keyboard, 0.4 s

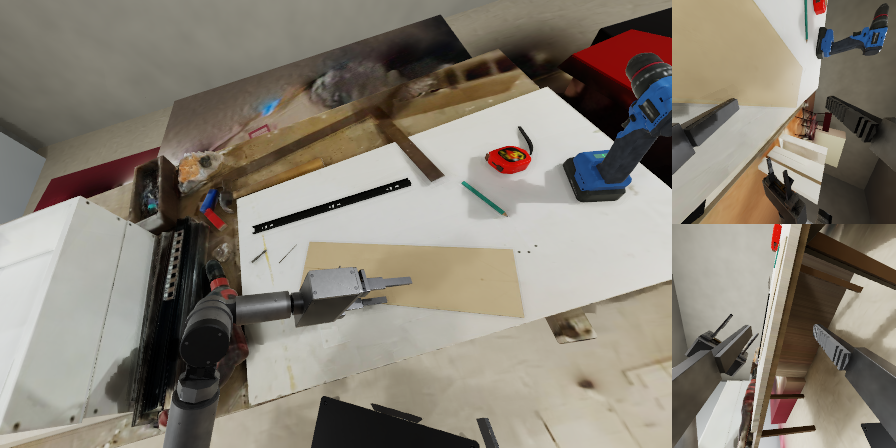R 112 585 -76, -14 15 98, 27 96 -11, 66. L -14 509 136, 85 50 19, 49 -87 10, 92. Camera 606, -20 85 49, 97 23 0

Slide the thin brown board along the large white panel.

R> a5 r2 i1 j2 x1 L> d2 r7 w1
